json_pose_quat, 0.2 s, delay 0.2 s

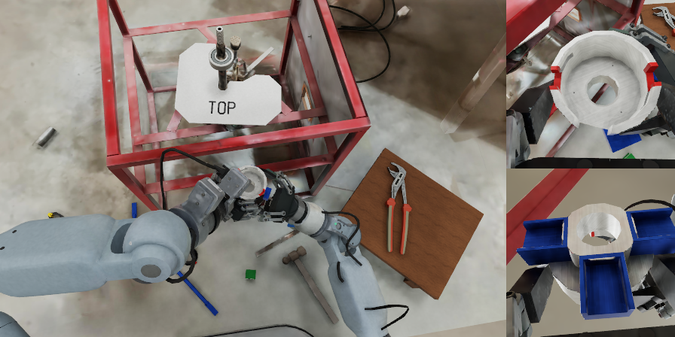R 380 -83 581, 38 73 57, -89 46 1, 76. L 381 -82 573, 45 -54 -71, -76 -65 0, 76. Camera 170 -26 1297, 32 -9 -94, -14 -99 5
{"right": {"position": [0.380, -0.083, 0.581], "rotation": [0.757, -0.237, 0.399, 0.461], "gripper": 0.076}, "left": {"position": [0.381, -0.082, 0.573], "rotation": [0.161, 0.840, -0.388, 0.345], "gripper": 0.076}}

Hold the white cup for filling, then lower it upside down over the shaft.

{"right": {"position": [0.380, -0.083, 0.579], "rotation": [0.756, -0.237, 0.400, 0.461], "gripper": 0.034}, "left": {"position": [0.376, -0.075, 0.583], "rotation": [0.161, 0.839, -0.386, 0.347], "gripper": 0.091}}
